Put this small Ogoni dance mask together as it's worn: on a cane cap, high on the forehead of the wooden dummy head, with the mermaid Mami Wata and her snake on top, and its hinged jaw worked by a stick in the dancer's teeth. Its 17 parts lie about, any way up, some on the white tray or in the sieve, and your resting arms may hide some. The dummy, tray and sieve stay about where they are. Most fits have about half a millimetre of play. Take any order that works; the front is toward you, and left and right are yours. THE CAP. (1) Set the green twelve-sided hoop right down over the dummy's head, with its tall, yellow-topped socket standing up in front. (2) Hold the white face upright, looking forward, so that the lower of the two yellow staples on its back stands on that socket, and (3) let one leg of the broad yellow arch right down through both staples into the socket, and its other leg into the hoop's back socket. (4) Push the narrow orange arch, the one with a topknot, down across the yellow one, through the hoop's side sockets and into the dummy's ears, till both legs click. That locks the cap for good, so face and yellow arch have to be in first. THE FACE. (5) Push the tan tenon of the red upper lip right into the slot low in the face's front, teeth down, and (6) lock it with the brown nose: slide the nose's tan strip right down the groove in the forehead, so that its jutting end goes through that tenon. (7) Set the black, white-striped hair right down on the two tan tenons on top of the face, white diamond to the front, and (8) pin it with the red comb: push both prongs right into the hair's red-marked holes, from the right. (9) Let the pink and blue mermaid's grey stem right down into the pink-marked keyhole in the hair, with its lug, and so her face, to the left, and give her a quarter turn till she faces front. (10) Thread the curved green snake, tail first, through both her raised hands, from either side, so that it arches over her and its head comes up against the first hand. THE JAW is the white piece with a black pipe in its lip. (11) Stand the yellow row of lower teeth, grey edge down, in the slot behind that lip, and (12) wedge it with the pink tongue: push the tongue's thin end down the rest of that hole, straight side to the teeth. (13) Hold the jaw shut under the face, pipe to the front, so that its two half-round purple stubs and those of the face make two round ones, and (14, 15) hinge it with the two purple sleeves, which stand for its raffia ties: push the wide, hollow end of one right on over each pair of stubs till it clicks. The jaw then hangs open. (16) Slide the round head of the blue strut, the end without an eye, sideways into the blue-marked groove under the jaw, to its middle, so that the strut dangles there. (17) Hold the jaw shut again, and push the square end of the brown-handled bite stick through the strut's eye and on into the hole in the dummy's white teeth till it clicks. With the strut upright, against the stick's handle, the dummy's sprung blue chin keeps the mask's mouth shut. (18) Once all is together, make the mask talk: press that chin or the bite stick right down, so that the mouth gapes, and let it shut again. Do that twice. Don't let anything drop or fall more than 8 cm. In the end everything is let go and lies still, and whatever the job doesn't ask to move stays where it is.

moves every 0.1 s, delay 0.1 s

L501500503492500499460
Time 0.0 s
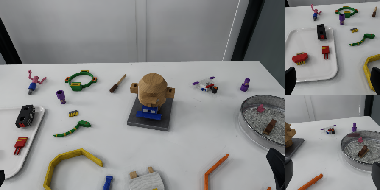C540 R564576295495526596599515501100 L423586294498537593600508498100

L503500506485501498460
L505496513482502497466
L506491519482502497485
L508490527483502497495
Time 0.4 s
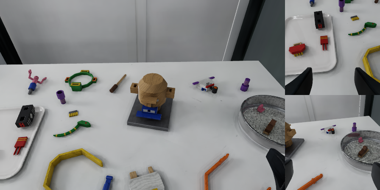C540 R564576295495526596599515501100 L423588295499553585600506497054

L509489533485503497500
L509489540487502498500
L509489544489502499500
L508490537494501499500
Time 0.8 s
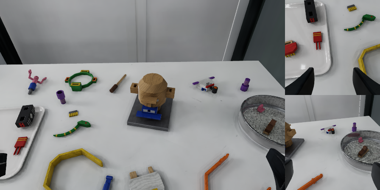C540 R564576295495526596599515501100 L426586306504572570600502493051

L506491538496501499500
L507492541496500499500
L508492545496501499500
L509493547
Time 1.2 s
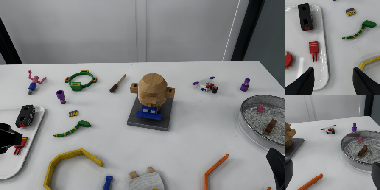C540 R564576295495526596599515501100 L428586316504577564600501492051

L508495547498501500500
L508495548498500500500
L506495535
L506497534
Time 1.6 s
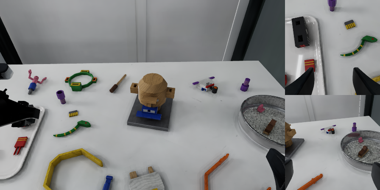C540 R564576295495526596599515501100 L430586331505579561600500492051

L507500536499500499500
L508500544
L507499532
L507500532500501500500
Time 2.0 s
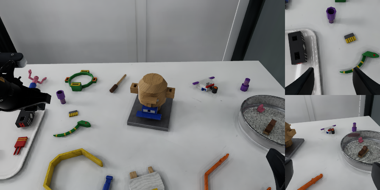C540 R564576295495526596599515501100 L431587342505580559600500492051

L508502536
L509503543499500499500
L507501531
L507503531
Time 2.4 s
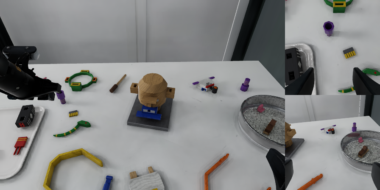C540 R564576295495526596599515501100 L432589354505581558600500491051

L508505535
L509507542
L507504530
L507505530
